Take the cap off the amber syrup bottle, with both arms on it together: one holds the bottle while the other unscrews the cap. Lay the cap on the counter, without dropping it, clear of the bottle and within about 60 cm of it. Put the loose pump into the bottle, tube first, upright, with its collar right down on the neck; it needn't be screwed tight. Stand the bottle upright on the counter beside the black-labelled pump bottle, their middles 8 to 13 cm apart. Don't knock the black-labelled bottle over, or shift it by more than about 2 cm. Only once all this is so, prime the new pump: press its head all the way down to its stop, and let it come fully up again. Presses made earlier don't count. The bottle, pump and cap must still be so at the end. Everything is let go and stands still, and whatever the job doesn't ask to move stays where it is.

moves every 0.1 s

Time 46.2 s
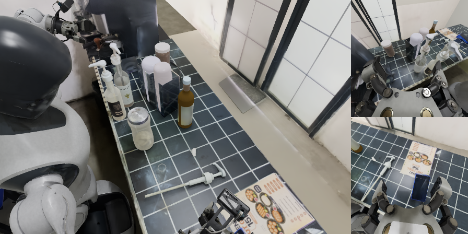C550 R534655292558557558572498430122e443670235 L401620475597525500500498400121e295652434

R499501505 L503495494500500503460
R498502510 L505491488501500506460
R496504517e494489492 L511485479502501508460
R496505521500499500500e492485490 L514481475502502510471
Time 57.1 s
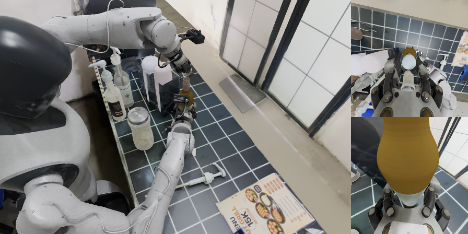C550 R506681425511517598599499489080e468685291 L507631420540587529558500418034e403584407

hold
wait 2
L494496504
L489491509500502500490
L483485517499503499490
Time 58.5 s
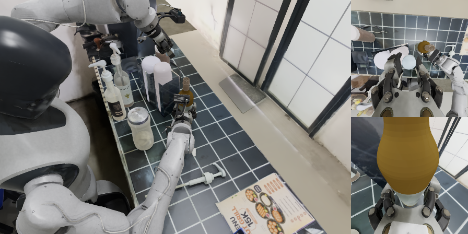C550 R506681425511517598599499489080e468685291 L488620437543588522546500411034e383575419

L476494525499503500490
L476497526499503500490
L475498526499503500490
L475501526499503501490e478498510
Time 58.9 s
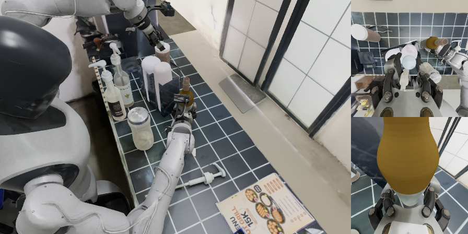C550 R506681425511517598599499489080e468685291 L478618448544588519541499409034e373574425

L476503526498502501490e479499509
L476506526498501500490
L476507526499502500490
L476509525499503501490
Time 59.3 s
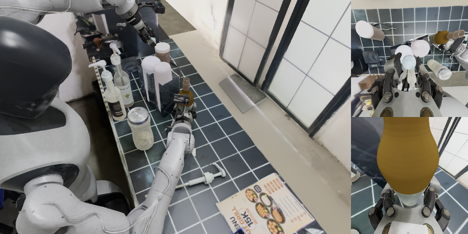C550 R506681425511517598599499489080e468685291 L469621458544589516538499407034e365574429

L477510525
L477512525499502500490
L478513524499503500490
L478515523
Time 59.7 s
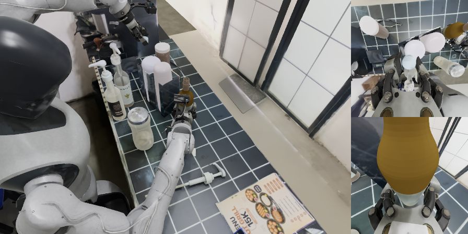C550 R506681425511517598599499489080e468685291 L459626468543589514534499406034e357576435

L479517522499502501490
L479519521499503501490
L480520521
L481522520499502500490
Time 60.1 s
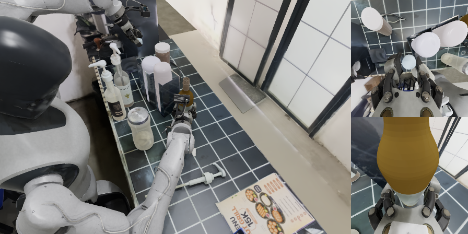C550 R506681425511517598599499489080e468685291 L451633477543589513531499405034e351580440

L481523519
L482525517499502501490e489507507
L483526515e490506507
L484528515499501501490
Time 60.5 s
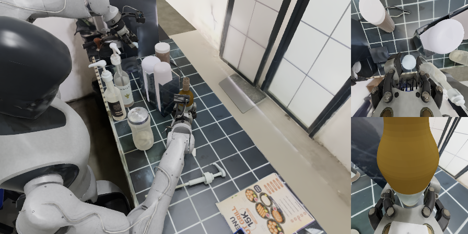C550 R506681425511517598599499489080e468685291 L444643484542590511528499404034e346583443

L485530513499502500490
R500500500500500500519 L486531511
R500500500500500500519 L487532509499502501490
R501500500500500500517 L489533507
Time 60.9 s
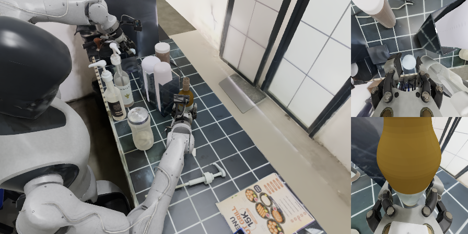C550 R506682425511517598599500489095e468685291 L439655489542590510525499403034e342587447

R501498500500500500505 L490534506
R501498500 L490535504500501500490
R501498500 L491535503
R501491499 L493536501
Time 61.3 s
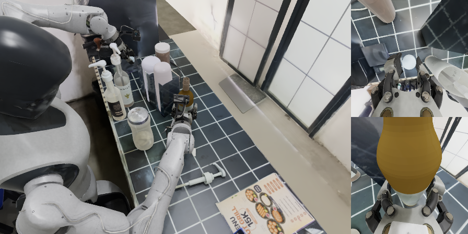C550 R506682425511518598599500489098e468685291 L435669491543590511524500403034e341590450

R501483498 L494536501499501500490
R500470497499501499500 L494536500
R501464496 L494536500
R500470497 L496524499
